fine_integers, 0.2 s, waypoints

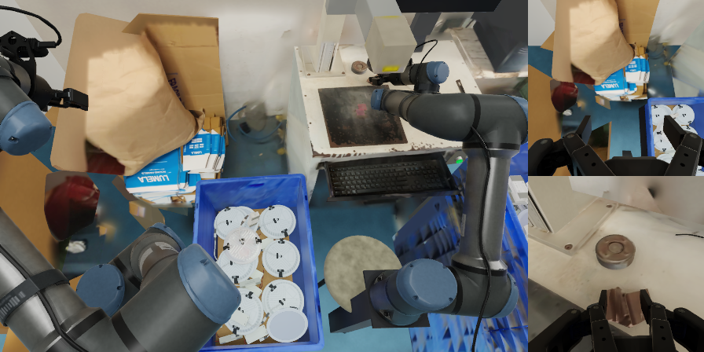R 880 -492 22, 64 38 -67, 50 -86 0, 43. L 376 456 428, 47 2 -88, 2 -100 -1, 87. Camera -143 6 1007, 49 -1 -87, -2 -100 0
88013,-49212,2197,-25974,-6982,-11508,4328,37640,45624,42800,-30344,-245,-7655,8699

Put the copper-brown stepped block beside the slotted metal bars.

88206,-50582,3505,-26759,-5396,-11883,361,37642,45624,42804,-30343,-245,-7656,8703
